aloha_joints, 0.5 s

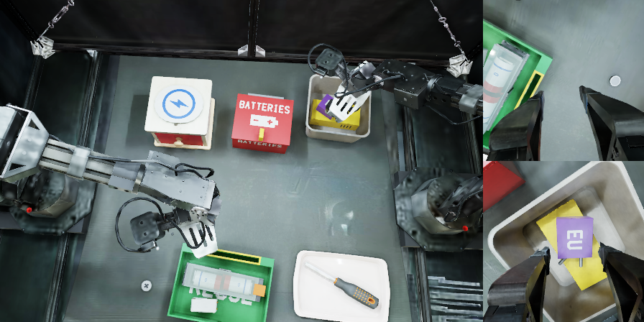R joints -44 -3 36 0 41 -9, 245 -217 92, 18 20 -96, 82 -58 3, 51. L joints -9 11 5 -8 85 146, -88 115 144, -10 24 -97, 91 42 1, 37. Camera -182 12 923, 30 0 -95, 4 -100 1
[-0.160, 0.197, 0.081, -0.131, 1.485, 2.549, 0.51, -0.771, -0.061, 0.631, 0.006, 0.712, -0.151, 0.70]

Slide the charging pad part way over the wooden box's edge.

[0.057, 0.083, 0.173, -0.149, 1.486, 2.483, 0.50, -0.536, -0.104, 0.511, -0.216, 0.834, 0.019, 0.71]
